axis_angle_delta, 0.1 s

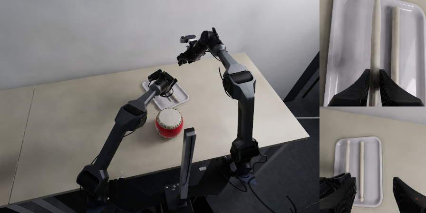R 517 -196 206, 40 30 -87, 31 -93 -18, 54. L 482 -71 48, 49 -5 -87, 31 -92 23, 13. Camera -292 105 895, 61 -12 -78, -20 -98 0

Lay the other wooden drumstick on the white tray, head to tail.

right position: 0.0 0.0 0.0; gripper: 5.5
left position: -0.1 0.1 -1.1; rotation: 0.74 0.58 -0.34 0.4; gripper: 0.0
